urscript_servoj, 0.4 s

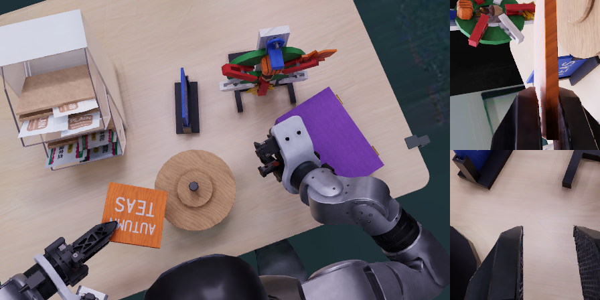R joints 2 -46 -12 -48 96 58 -44, 241 -149 124, 73 24 -64, 18 -97 -16, 22. L joints 20 77 21 -19 23 -59 -10, 185 116 187, 35 -87 -34, -14 32 -94, 5. Camera 93 -26 968, 19 -7 -98, -34 -94 0
servoj([0.0424, -0.8028, -0.2160, -0.8426, 1.6765, 1.0068, -0.7618]) # right
rq_move(188) # right
servoj([0.3533, 1.3362, 0.3621, -0.3273, 0.3967, -1.0285, -0.1658]) # left
rq_move(240) # left

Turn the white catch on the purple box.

servoj([0.4037, -0.7617, -0.6486, -0.9378, 1.5235, 1.1279, -0.2655]) # right
rq_move(255) # left
